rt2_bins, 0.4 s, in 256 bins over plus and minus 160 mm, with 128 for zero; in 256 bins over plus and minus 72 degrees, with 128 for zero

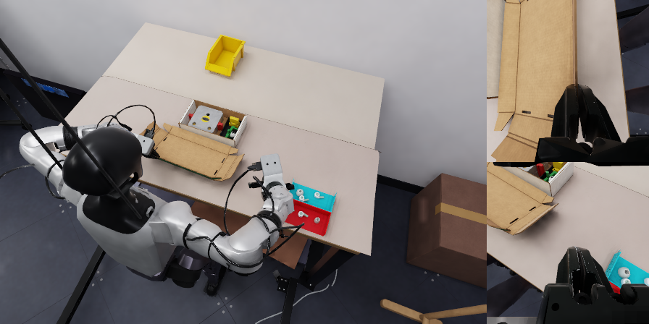R 260 -261 137, 60 40 -70, 56 -83 0, 0. L 229 104 77, 21 -56 -80, -97 0 -25, 3. Camera -145 -360 937, 46 19 -86, 38 -92 0

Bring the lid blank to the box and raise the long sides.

0 128 128 128 128 128 128 255 162 128 161 127 147 128 255
